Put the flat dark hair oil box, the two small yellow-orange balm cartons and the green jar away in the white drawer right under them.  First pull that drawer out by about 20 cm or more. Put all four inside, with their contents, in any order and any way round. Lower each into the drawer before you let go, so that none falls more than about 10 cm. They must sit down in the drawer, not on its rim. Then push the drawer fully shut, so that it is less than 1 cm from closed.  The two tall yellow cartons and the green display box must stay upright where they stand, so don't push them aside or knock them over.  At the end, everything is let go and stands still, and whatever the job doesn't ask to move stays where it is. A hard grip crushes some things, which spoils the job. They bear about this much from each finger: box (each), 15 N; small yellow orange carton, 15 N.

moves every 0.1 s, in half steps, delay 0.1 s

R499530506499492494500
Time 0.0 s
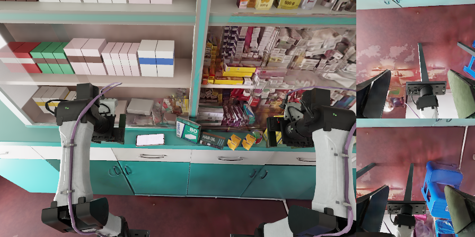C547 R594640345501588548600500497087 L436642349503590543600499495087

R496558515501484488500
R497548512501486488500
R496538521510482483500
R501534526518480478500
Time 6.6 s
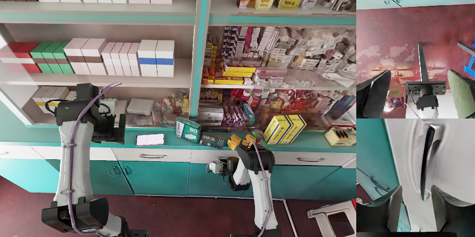C547 R582749386502560580502420560045 L436642349503590543600499495087

R500510514
R500510502494500499460
R502510502494500501460
R502512496494500501472
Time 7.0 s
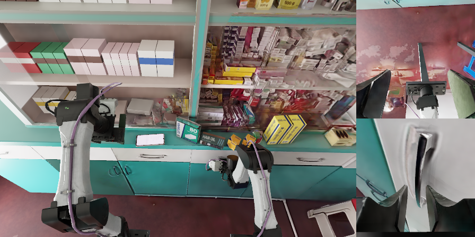C547 R582748389502559581501419559008 L436642349503590543600499495087

R501514492492500501492
R501514492492500501493
R501514492492500501493
R502510478488500501492
R502508462484500502493
R501508434478500500492
R500508407470500501492
R499508383464502502493
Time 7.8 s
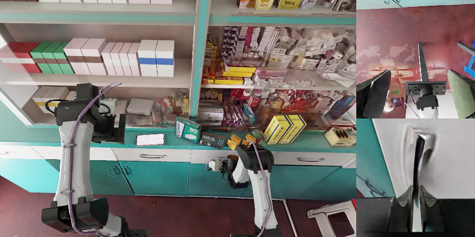C547 R581748387501560580501420560008 L436642349503590543600499495087

R498508375462502500492
R500508389466504500492
R500508389466506500493
R499508385466506498493
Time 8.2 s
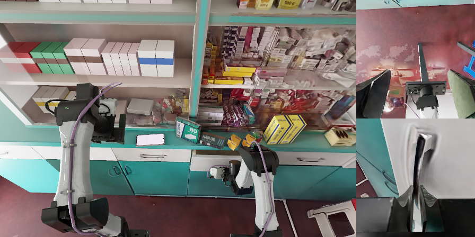C547 R581748373499570572501428570008 L436642349503590543600499495087

R500506387466506498493
R501506377464506498493
R498506373462506498493
R499506379464506498493
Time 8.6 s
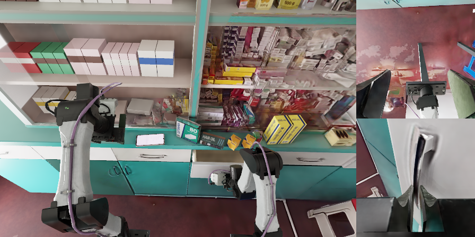C547 R581748362500576564501436576008 L436642349503590543600499495087

R498506375464506498493
R499506377466504500493
R497506382466504500493
R497506402472504499493
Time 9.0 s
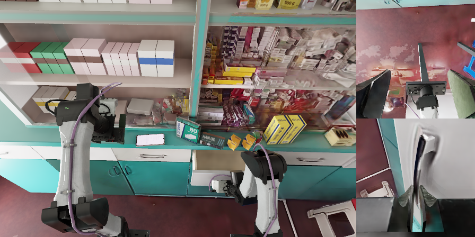C547 R581748350500583556502444583008 L436642349503590543600499495087

R498506410472504499493
R499506416474504499493
R499504418476504501493
R499504416476504501493
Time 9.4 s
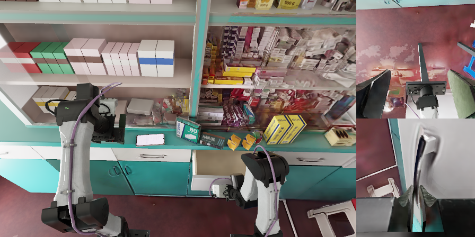C547 R581748343501586551502449586008 L436642349503590543600499495087

R499504420476504501493
R498504426478504500493
R498504430478504500493
R498504430478504500493
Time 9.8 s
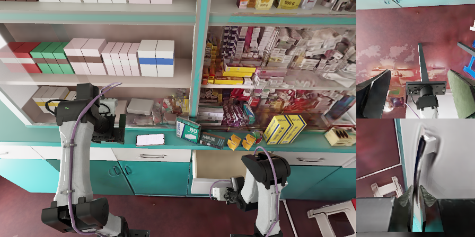C547 R580748339501588547502453588008 L436642349503590543600499495087

R498504428478504500493
R498504430480502500493
R499504436480502502493
R498504442482502502493
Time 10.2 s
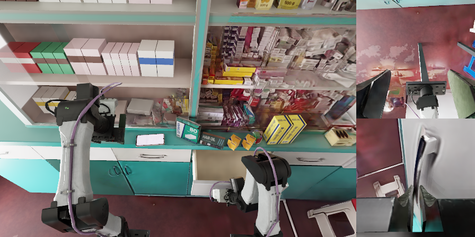C547 R580748336501589545502455589008 L436642349503590543600499495087

R498504448484502502493
R498504448484502502493
R498504448484502502493
R499504452484502502493
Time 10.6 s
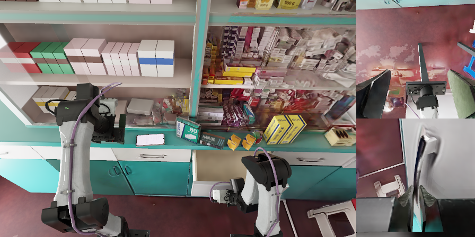C547 R580748334501590544502456590008 L436642349503590543600499495087

R500504464488502501493
R500504478490502501493
R500504484494502501493
R499504488494502501493
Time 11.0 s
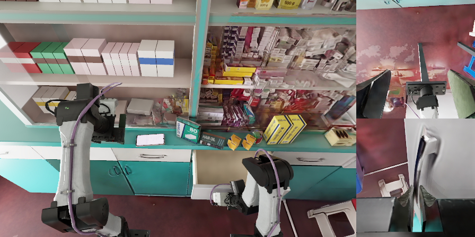C547 R580748330501591540502460591007 L436642349503590543600499495087

R499504490
R499504490
R499504492
R499504494
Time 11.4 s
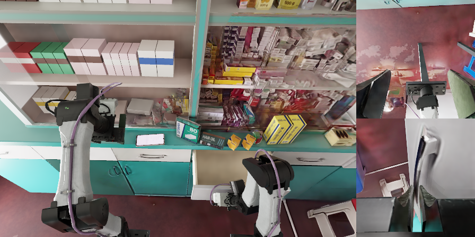C547 R580748330501592540502460592007 L436642349503590543600499495087

R499504494
R499504494
R499504494
R500504496
R500504496
R500504496
R500504496
R500504496
R500504496
R500502496498502502514
R499502494498502502513
R499502494498500500510
R502496504502494496500
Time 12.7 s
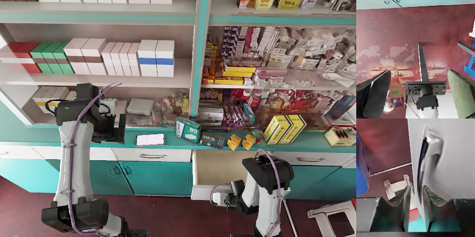C547 R580748329501592538506462592019 L436642349503590543600499495087

R502474496502494496500
R500454486502494496500
R485428475498496498500
R475416471496500498500
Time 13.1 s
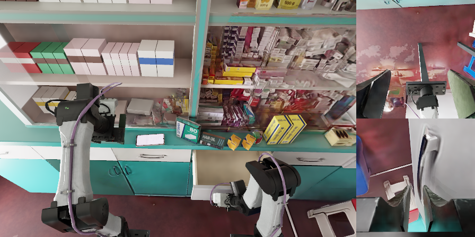C547 R578743325498593537505463593019 L436642349503590543600499495087

R453406477492504503500
R441402478489508505500
R439400495483512510540
R439396509481514512540
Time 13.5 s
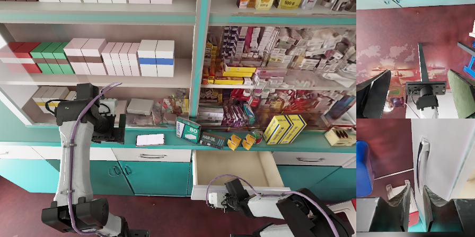C547 R566728323490593534506466594033 L436642349503590543600499495087

R446398536484514518540
R444398560488510523530
R449402588493506527523
R456408608495504529510
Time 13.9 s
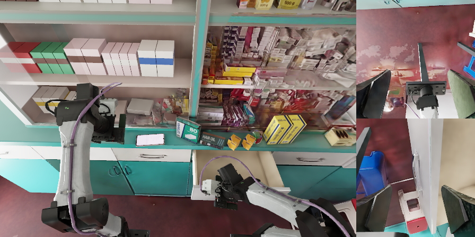C547 R556713329480595526516477596085 L436642349503590543600499495087

R468426612499502526500
R476438607503498524500
R481444605506496521500
R484448610510494521500
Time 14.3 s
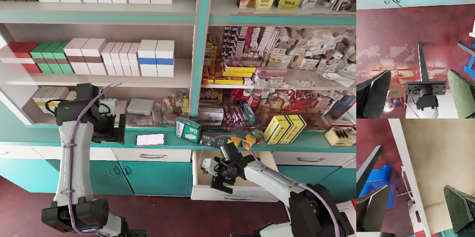C547 R552705340470593521524486596086 L436642349503590543600499495087

R489448620514494521500
R493450621514494521500
R498454625514494521500
R502458627517494522500
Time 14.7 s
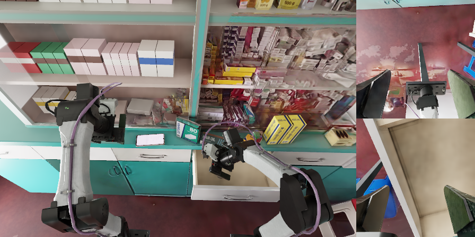C547 R549700355458589519528493596086 L436642349503590543600499495087

R506462624517496522500
R512468623517496522500
R516472627517496522500
R520476627517498522500
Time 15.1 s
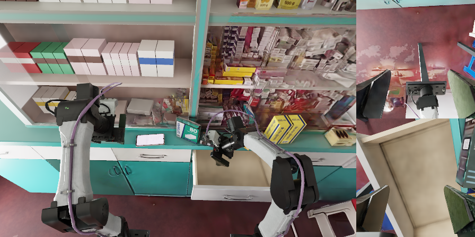C547 R550697369448583519531498595086 L436642349503590543600499495087

R525482620517498522500
R528488608518498520500
R527490596518496518500
R525490584518496514500
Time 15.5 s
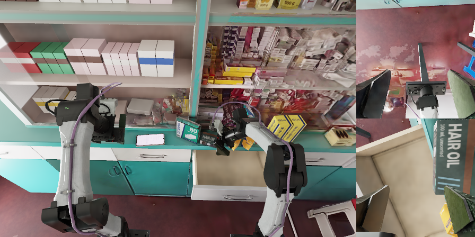C547 R552697381440577520535502594086 L436642349503590543600499495087

R524490576519496512500
R526492568519496508500
R527494561521496506500
R527494559521496504500
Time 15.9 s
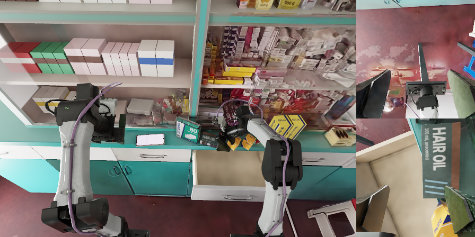C547 R553698386434573520536506593086 L436642349503590543600499495087

R526496557521496504500
R527494559520496502500
R529496559520498502500
R528496555520498500500
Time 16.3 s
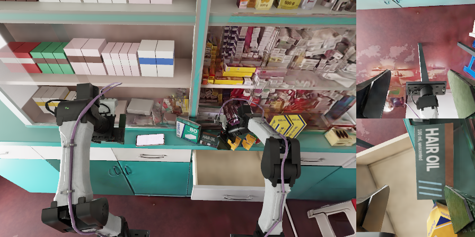C547 R554699389432570520536508593086 L436642349503590543600499495087

R526494549522496500500
R523492546522496498500
R523492544522496498500
R523492544522496496500
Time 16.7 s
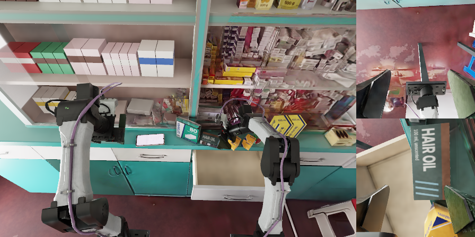C547 R555699390431569521536509593086 L436642349503590543600499495087

R523492546522496496500
R521494540520498496500
R513496527514498496500
R506498517510498497500
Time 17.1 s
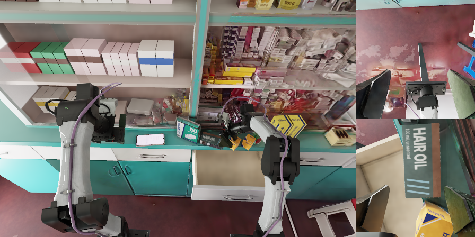C547 R557698393431568523536504593086 L436642349503590543600499495087

R502498514508498497500
R501500510
R501500506
hold
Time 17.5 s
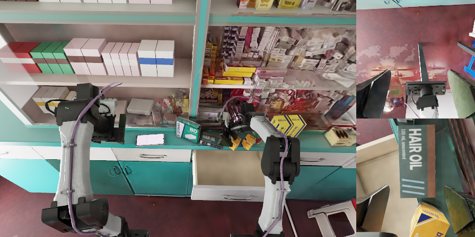C547 R558698395431568525534500594086 L436642349503590543600499495087

hold
hold
hold
R489518505
R475534511
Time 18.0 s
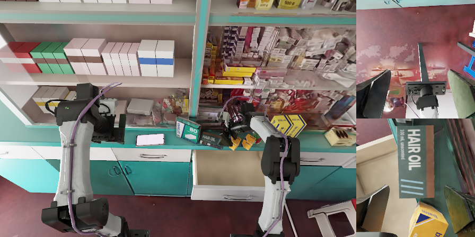C547 R558698396431568526534499594086 L436642349503590543600499495087

R468550516
R457560513
R455560509
R460558504494504501500
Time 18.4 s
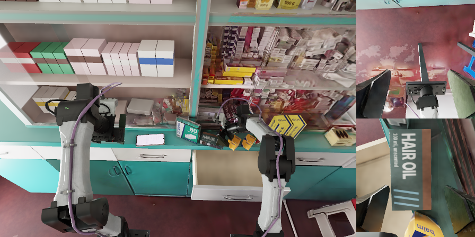C547 R553705399431568526533497594086 L436642349503590543600499495087

R470552499494504501500
R475546497494504501500
R483534492494504499495
R487524489494504499495
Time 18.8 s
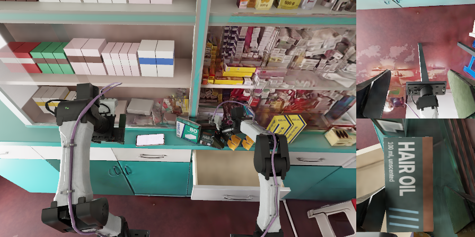C547 R550710401431568527534497594085 L436642349503590543600499495087

R491520487494502499490
R493518487494502501490
R494518487494502501490
R494518487494502501490
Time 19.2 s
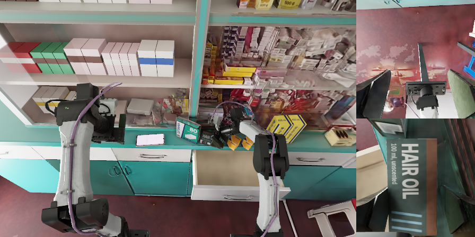C547 R549711401432568527534497594073 L436642349503590543600499495087

R495514489494502499490
R495508492496502500490
R495504494496500500490
R497504494498500500492
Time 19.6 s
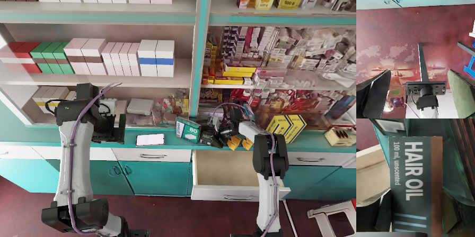C547 R549712400432568527535499594064 L436642349503590543600499495087

R497504494498500500495
R497504494498500500495
R498488480498500500505
R498472464
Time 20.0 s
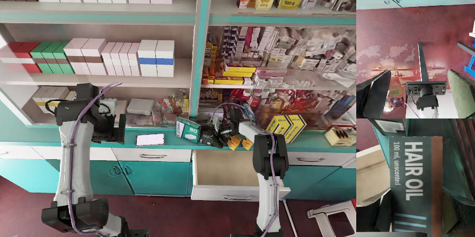C547 R549712400432568527536499593064 L436642349503590543600499495087

R497458450
R496444442
R498444460
R500444480
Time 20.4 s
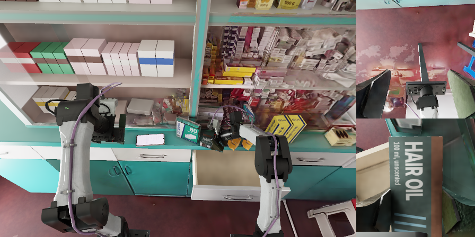C547 R548712393432569524535502594064 L436642349503590543600499495087

R502444496
R504444500506500501500
R504444502506500501500
R502448504508500501500
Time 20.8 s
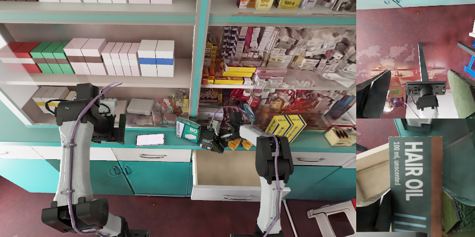C547 R548710391432570523535503594064 L436642349503590543600499495087

R503458508508500501500
R501474510506500501500
R501490508
R501496508
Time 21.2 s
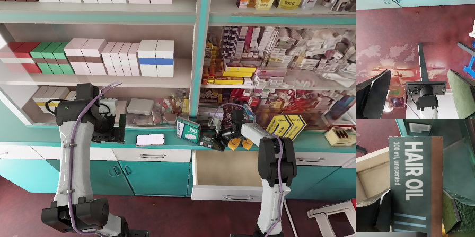C547 R548705391432569525535500594064 L436642349503590543600499495087

R501496508
R501498508
R499500506
R498502504
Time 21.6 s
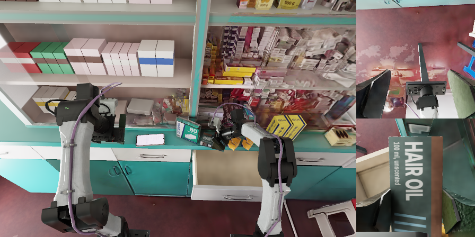C547 R548705392432569525535500594064 L436642349503590543600499495087

R498504502
R498504500
R498506500
R498506500
R500506500
R500504500
R500506500
R498506500
R493494473498502498500
R486484445498504496500
R490484447498504496500
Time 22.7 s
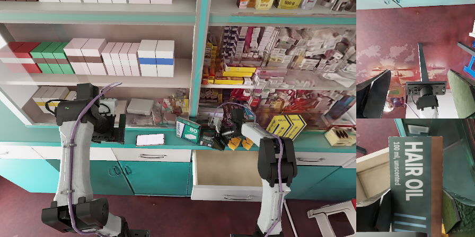C547 R548705390432569525535501594064 L436642349503590543600499495087

R487472439502506496500
R487468439503510494500
R492480424499512492500
R496498426499516492500
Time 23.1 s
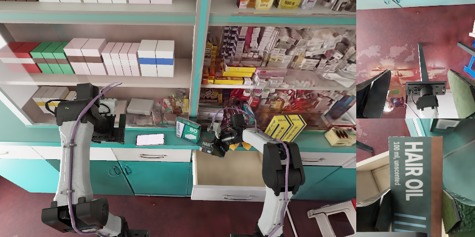C547 R545703377433571523537504593064 L436642349503590543600499495087

R501516432499518494500
R507520451501516494500
R511536469504518496500
R512548481506520495500
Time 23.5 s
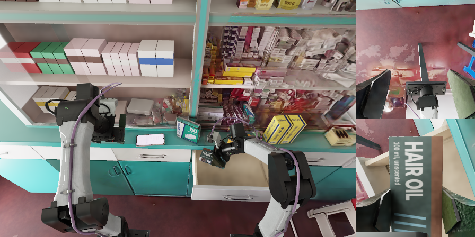C547 R545707366435572524541507591064 L436642349503590543600499495087

R512550481506520497500
R513558493508522497500
R513562511512524497500
R516574516512526497500
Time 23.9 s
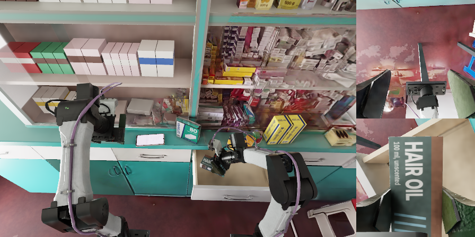C547 R546717362437572528549508587064 L436642349503590543600499495087

R514562517508522497500
R516574516506522497500
R517578522508524497500
R519592524510526497500
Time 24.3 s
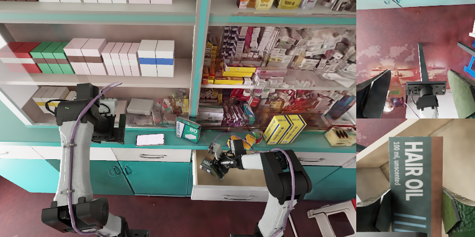C547 R547725363439571534554507584064 L436642349503590543600499495087

R518574516506522495500
R517568524510524495500
R514568535514526496500
R514580533514528496500
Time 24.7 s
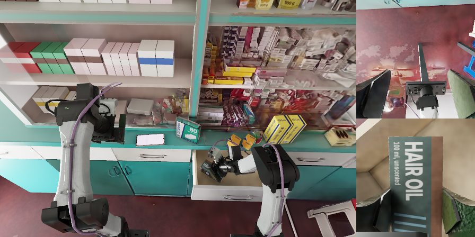C547 R548738366442571541562505578064 L436642349503590543600499495087

R514570519510524495500
R510554517510520497500
R507540523512516497500
R504542520512514497500
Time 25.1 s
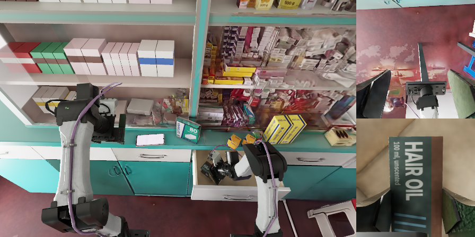C547 R549748367445571545567505574064 L436642349503590543600499495087

R506540517510514495500
R504530522510512497500
R505520524512512497500
R504518522510510497500
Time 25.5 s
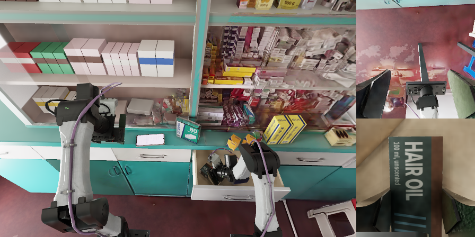C547 R549754368447570548570504572064 L436642349503590543600499495087

R504518518508510495500
R504522516508510495500
R506522513508510495500
R505518510506510495500
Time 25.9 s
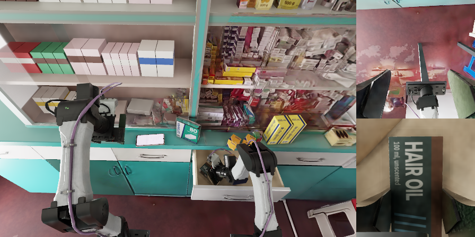C547 R549756369447569550571503571064 L436642349503590543600499495087

R507512507506508495500
R505504510506508495500
R505504510506508495500
R507506507506508495500
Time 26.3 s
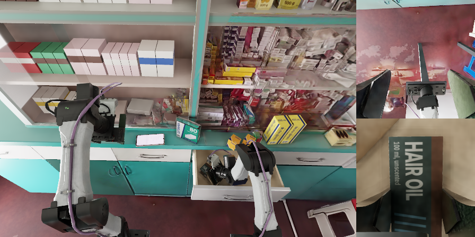C547 R549757369448569550571503570064 L436642349503590543600499495087

R505506508506506495500
R504506504504506498500
R504504500
R504502498
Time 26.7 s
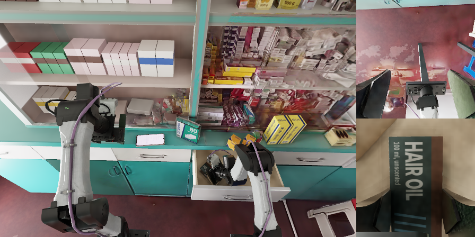C547 R549758370450569553573500569064 L436642349503590543600499495087

R504502496
R501504492
R501504490
R501504490
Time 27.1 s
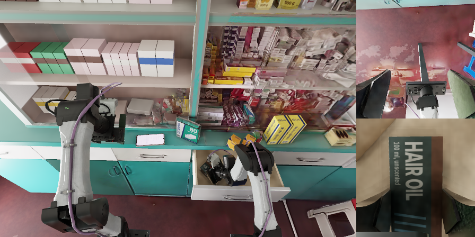C547 R550758371451568554574499568064 L436642349503590543600499495087

R501504492
R500502496
hold
hold
R500502498498500500523
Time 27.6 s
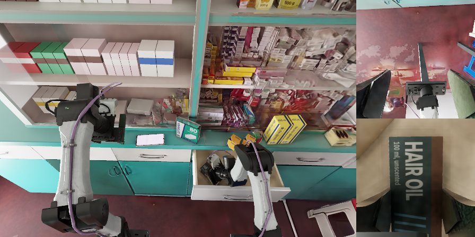C547 R550758370451568554574500568064 L436642349503590543600499495087

R500500498500500500523
R500502498498500500517
hold
hold
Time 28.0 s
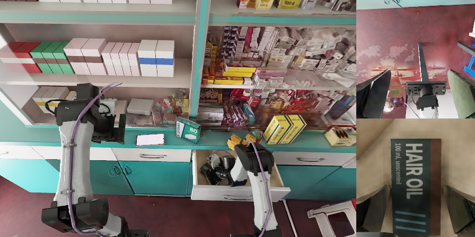C547 R550758370451568554574500568085 L436642349503590543600499495087

hold
R503480494498502498500
R507456491496506498500
R509416491492518499500
R507374507492530499500
R508354517492542499491
R511360509486550498491
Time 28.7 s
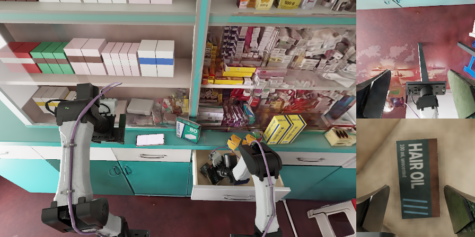C547 R550746370455569556578502562084 L436642349503590543600499495087

R523384489475554497493
R532400480470558497500
R541402485472558497500
R542394495475560497500
